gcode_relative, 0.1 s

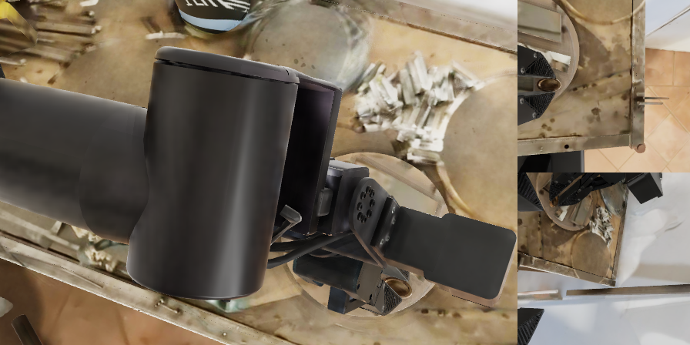R 262 -326 162, 77 23 -60, 28 -96 -1, 103. L 319 -164 46, -2 -31 -95, -100 3 1, 17. Camera 222 -151 707, 23 21 -95, 35 -93 -12

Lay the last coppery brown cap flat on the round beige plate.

T2 G91 G1 X-0.2 Y-0.2 Z-3.0 A0.0 B0.0 C0.0 S3.2
